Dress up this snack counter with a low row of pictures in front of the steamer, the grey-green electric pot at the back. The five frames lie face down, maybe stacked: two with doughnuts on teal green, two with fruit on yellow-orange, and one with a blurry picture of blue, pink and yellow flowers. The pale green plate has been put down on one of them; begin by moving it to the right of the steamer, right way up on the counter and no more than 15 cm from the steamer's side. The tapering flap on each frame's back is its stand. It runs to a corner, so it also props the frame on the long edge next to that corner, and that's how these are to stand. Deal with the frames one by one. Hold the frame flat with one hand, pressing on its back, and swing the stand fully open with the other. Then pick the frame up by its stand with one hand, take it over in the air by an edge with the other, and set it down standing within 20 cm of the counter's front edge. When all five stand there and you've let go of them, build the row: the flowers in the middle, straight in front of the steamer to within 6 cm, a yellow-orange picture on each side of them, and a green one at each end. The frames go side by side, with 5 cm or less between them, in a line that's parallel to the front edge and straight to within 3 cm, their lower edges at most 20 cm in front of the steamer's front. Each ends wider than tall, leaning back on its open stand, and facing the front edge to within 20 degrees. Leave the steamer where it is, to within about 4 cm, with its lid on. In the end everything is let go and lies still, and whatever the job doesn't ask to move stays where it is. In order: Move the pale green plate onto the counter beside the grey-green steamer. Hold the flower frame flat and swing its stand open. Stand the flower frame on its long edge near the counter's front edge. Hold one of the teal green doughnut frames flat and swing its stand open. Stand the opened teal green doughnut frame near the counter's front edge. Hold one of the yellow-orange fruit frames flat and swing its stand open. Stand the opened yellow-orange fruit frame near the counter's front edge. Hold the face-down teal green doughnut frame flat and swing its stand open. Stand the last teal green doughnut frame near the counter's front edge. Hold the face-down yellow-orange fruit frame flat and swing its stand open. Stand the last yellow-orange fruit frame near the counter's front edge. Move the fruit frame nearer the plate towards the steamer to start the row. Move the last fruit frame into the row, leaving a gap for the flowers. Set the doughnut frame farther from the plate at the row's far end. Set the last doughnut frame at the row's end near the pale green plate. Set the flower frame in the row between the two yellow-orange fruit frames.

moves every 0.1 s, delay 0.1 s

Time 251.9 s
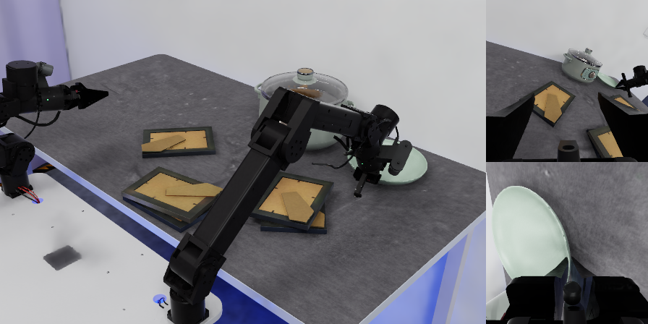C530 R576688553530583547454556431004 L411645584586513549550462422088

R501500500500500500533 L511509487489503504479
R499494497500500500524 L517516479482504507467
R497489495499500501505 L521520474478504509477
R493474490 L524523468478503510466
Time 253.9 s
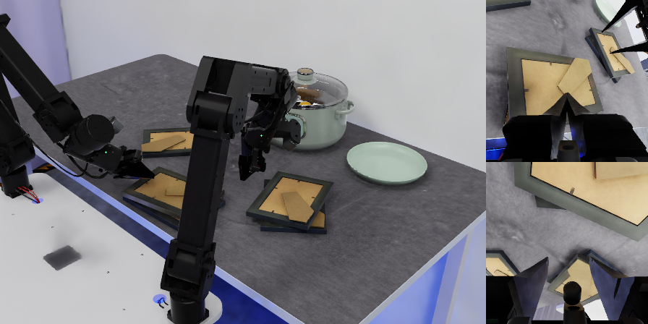C530 R493674540467593518493517402057 L446674534576559526560449439000

R431501486488489513506
R446501488490491511506
R459499489491493509500
R479498492494497505500
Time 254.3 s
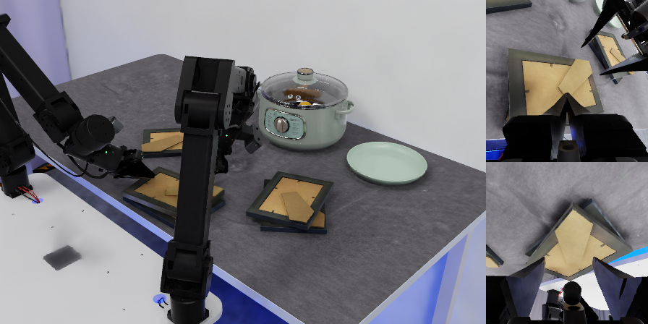C530 R470675538453588502506506400066 L446674534576559527561449439000

R491498494496499502500
R498498495
R499498495
R499498495
R499498495
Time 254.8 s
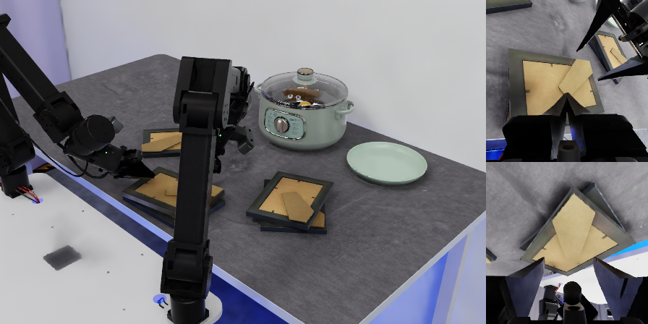C530 R466675538450587499508504400067 L446674534576559527561449439000

R499499496
R499499498
hold
hold
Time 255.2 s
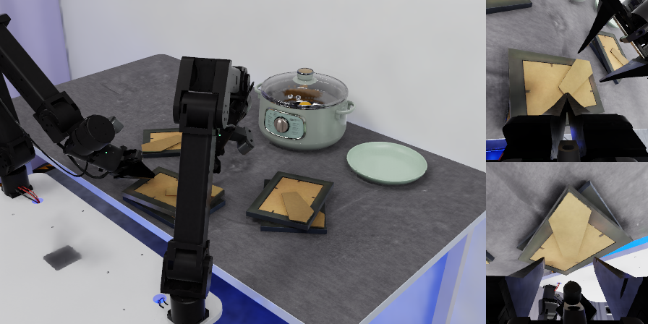C530 R466674537450586498508502400067 L446674534576559527561449439000

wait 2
R500510500 L500510501
R500520501 L500521502
R500524501500499501500 L500524501
R500523502 L502519500
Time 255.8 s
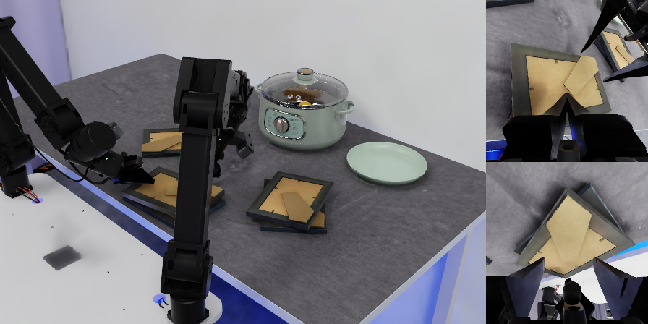C530 R466678537450586497508502400067 L446679535575560527562450439000

R500518502 L502515500
R500516502 L501514500
R500511501500499501460 L501509500
R500507501500499501460 L499508499
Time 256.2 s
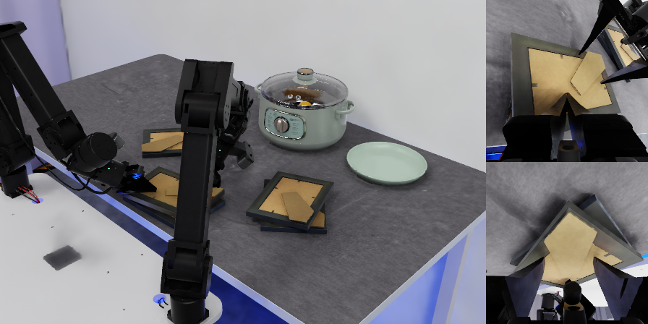C530 R466684537449586497508501400060 L447684535577558528561448440000

R501507501501499500460 L497509499500501503500
R501507501501499499460 L496510499500501504500
R502507501501499499460 L495510499500502504500
R502507501500499499460 L495510499500502504500
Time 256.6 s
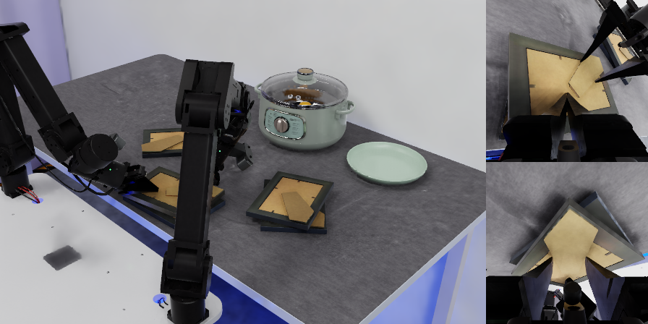C530 R465684537448585497508501400044 L448684535578556529560447441000

R502507501 L495510499500502504500
R502507501 L495510499500502505500
R501507501 L494509499500502505500
R501507501 L495509499500502504500
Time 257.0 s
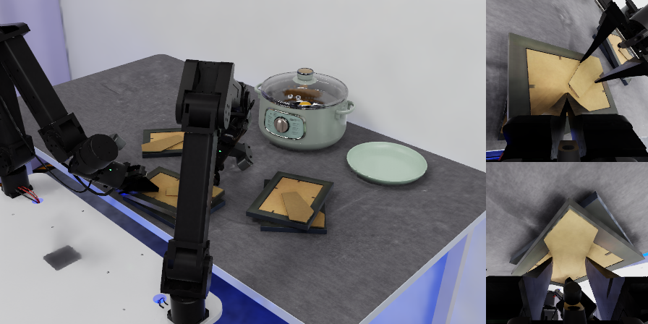C530 R465684537447585497508501400044 L448684535578556529560447441000

R502507501 L495509499500502504500
R502507501 L495508499500502504500
R502507501 L495508499500502504500
R502507501 L495508499500502504500
R501507501 L495508498500502504500
R501507501 L495508498500502504500
R502507501 L495508499500502504500
R502507501 L495508499500502504500
R502507501 L495508499500502504500
R502507501 L495508499500502504500
R501507501 L495508499500502504500
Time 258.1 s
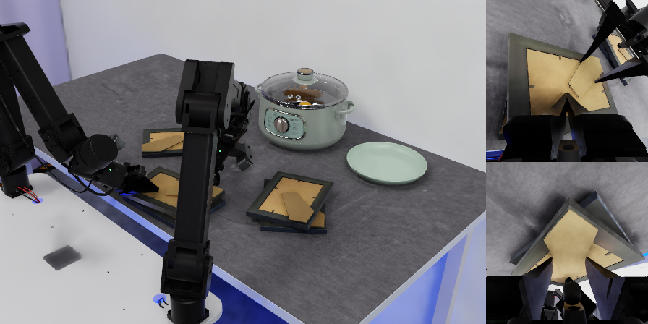C530 R465684537447585497508501400044 L448684535578555529560446441000

R501501500501499494490 L495508499500502504500
R500496500502499489490 L496508499500502504500
R500493500502500482490 L496508498500502504500
R500492500502500479490 L495507499500502504500
R499492500503500478490 L495507499500502504500
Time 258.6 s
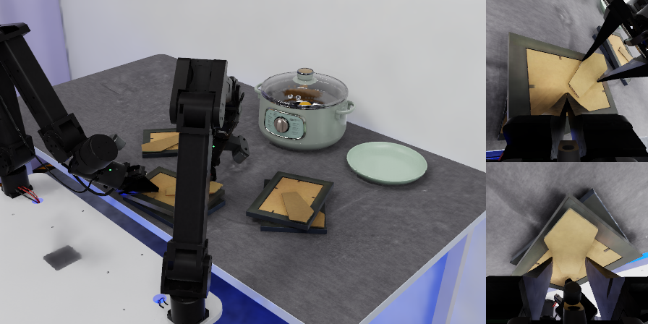C530 R465682537460592498508502400044 L448684535578555529560446441000

R499492500503500479490 L495508499500502504500
R499494500502501482490 L496508499500502504500
R500495500501501485490 L496507499500502504500
R501498500500501491522 L496507499500502504500
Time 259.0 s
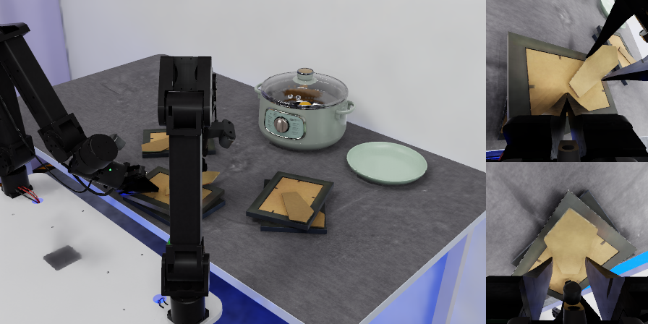C530 R464679537484599501509502400044 L448684535578556528560446441000

R502500500500500496522 L496507499500502504500
R501501500500500499519 L495508499500502504500
L495508499501502504500
L496507499501502504500
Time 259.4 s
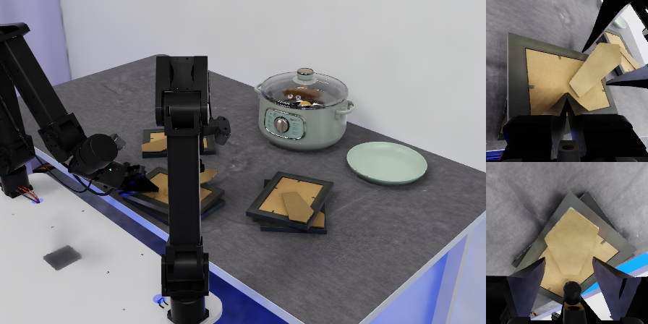C530 R464679537489599501509502400065 L448684535578556528560446441000

L496507499501502504500
L495507499500502504500
L495507499500502504500
L495508499500502504500
L495508499501502504500
L496507499501502504500
L496507499501502504500
L496507499500502504500
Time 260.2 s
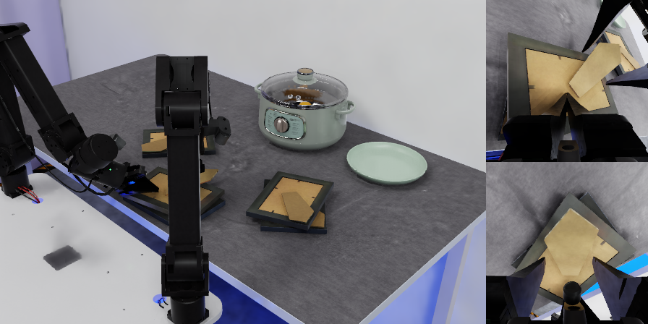C530 R464679537489599501509502400065 L448684535578556528560446441000

L496507499500502504500
L496507499500502504500
L495507499500502504500
L496507499500502503500
L496507499500501503500
L496507499500501503500
L496507499500501504500
R503504500 L496506499500501503500
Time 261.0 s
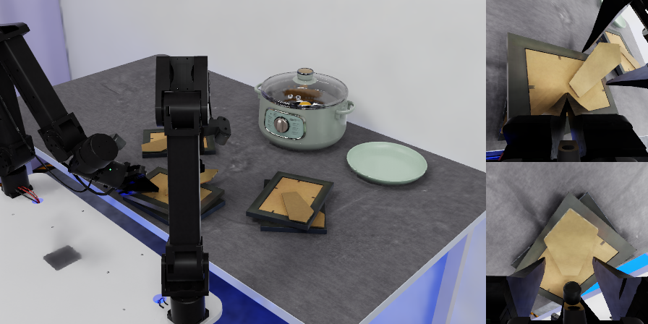C530 R464679537489599501509502400065 L448684535578556528560446441000

R506509500 L496506499500501503500
R507511502 L496506499500501503500
R506510503500500499500 L496507499500501503500
R504506503 L496507499500501503500
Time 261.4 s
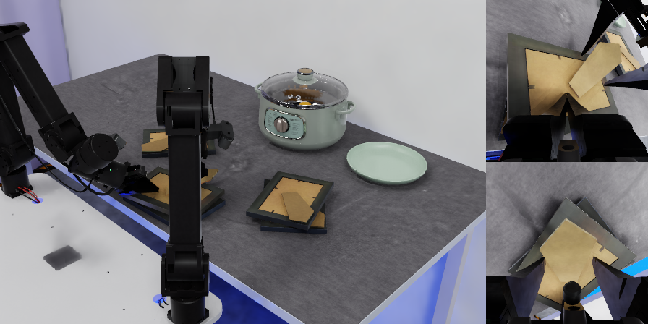C530 R466681536489599500508501400065 L448684535578556528560447441000

R502503502 L496506499500501503500
R501501502501500500460 L496506499500501503500
R500501501501500500460 L496507499500501503500
R500502501501500500460 L496507499500501503500
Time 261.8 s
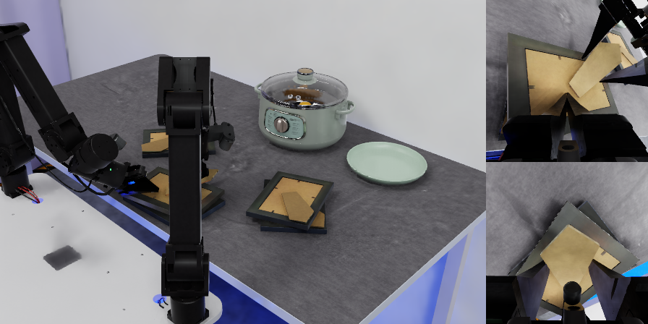C530 R466682537490600501508501400049 L448684535578556528560447441000

R500502500500500500460 L496506499500501503500
R500498500500500494460 L496506499500501503500
R499495500501500488460 L496507499500501503500
R499490500502500479490 L495507499500501503500
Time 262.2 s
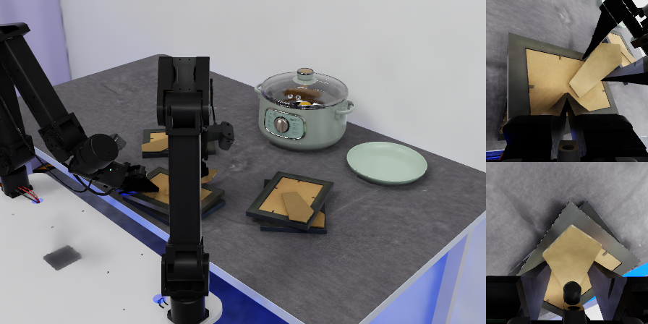C530 R466682537493600501509502400047 L448684535578556528560447441000

R497488499503500475490 L496506499500501503500
R496488499503501474490 L496506500500501503500
R495488499503501474490 L495507500500501503500
R496490499502501478490 L495507499500502503500
